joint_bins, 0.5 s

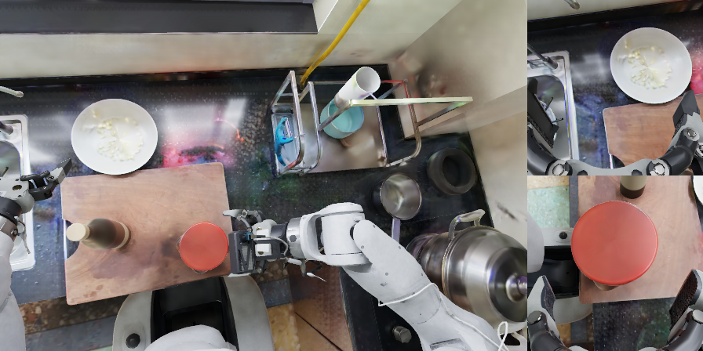R joints -95 -28 82 -134 -29 -43 45, 241 -100 210, 5 80 -59, 100 -8 -3, 120. L joints 89 -85 -93 -128 78 -7 -63, 457 237 221, 82 -13 -56, -15 -99 1, 121. Camera 279 -41 847, 14 -24 -96, -16 -96 22

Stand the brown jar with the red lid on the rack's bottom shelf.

153 103 86 137 102 137 133 255 128 128 128 128 128 128 128 255
